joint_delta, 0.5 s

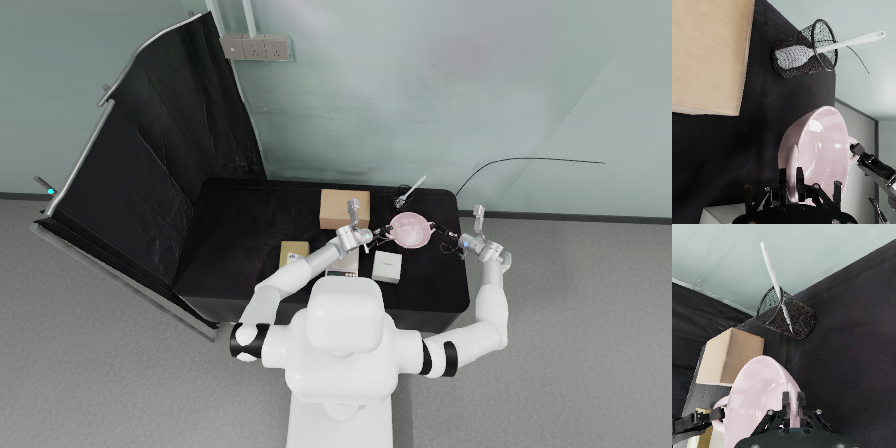R joints 36 50 -28 -51 74 45 39, 574 -351 122, 63 64 -44, 14 -65 -74, 8. L joints -45 4 59 -72 -112 12 41, 531 -149 122, 51 -60 -62, 14 -65 75, 10. Camera -150 8 1377, 49 3 -87, 9 -100 1

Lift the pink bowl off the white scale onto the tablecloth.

R581457432672415452623492 L476455547603496486435490
